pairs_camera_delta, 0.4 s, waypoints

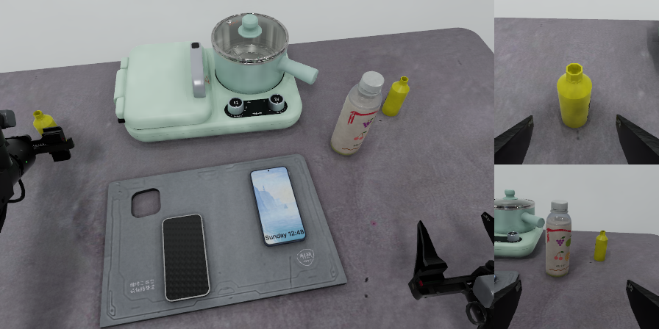R 278 83 483, -12 -77 62, 99 -12 3, 88. L -392 -49 670, -17 -40 90, 98 -16 11, 69. Camera 607, 0 -57 -82

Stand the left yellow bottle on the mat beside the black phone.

L: position x=-10 y=-26 z=+56 grip=-1
